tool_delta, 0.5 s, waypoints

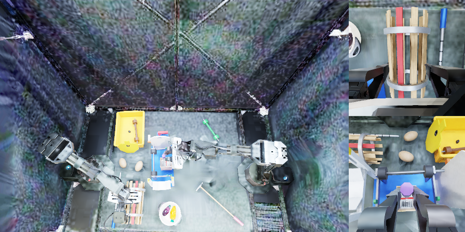R -58 1022 274, -59 80 0, -1 -1 100, 16. L -229 1086 72, 2 99 -16, -100 2 3, 61. Camera 1236, -1 89 45, 100 1 0

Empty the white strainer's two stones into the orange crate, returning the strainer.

R489499517500499500484 L500500500500500500501
